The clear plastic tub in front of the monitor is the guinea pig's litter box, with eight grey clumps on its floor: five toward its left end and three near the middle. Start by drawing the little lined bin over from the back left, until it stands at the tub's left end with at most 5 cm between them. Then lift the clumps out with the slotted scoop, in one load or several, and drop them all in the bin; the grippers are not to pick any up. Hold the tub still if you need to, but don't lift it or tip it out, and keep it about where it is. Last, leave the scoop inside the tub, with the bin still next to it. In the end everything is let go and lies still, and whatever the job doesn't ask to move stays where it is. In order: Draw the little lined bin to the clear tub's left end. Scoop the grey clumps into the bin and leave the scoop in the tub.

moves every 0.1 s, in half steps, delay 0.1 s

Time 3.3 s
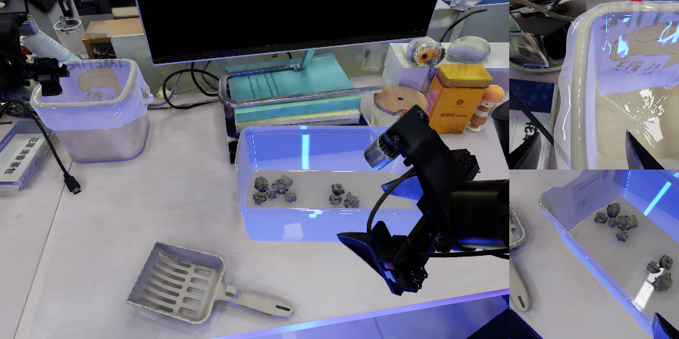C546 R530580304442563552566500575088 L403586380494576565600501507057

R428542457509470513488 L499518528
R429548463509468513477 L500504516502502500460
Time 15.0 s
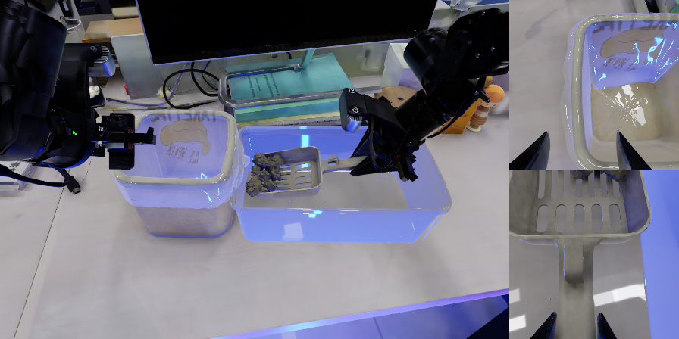C546 R539599343438579505509500600021 L453573326504573569600500494045

R486442503511494555490 L478450399494496503500
R484440500510494543490 L481466424494496503500
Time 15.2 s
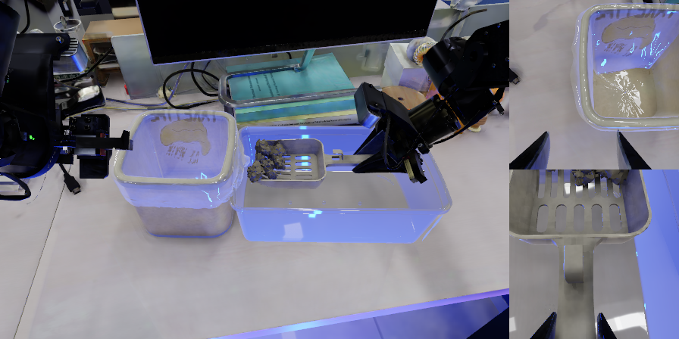C546 R539597343427568506509500600021 L452567317504573569600500494045

R486446499507496535490 L483482446494498503500
R488464499506496523490 L489498473496498504500
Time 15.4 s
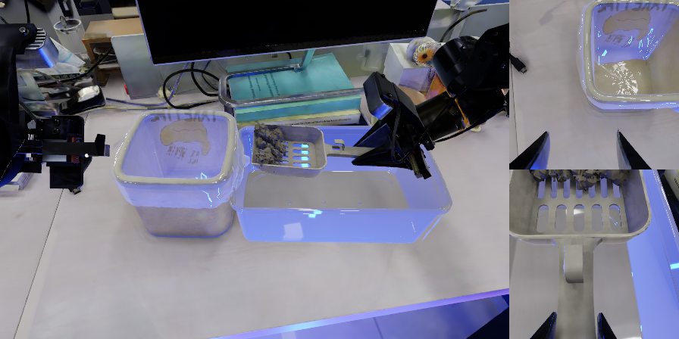C546 R538593343420560507508499600021 L450563310504573568600500495045

R490476499505496515490 L493502489
R492482499505496511490 L496506500
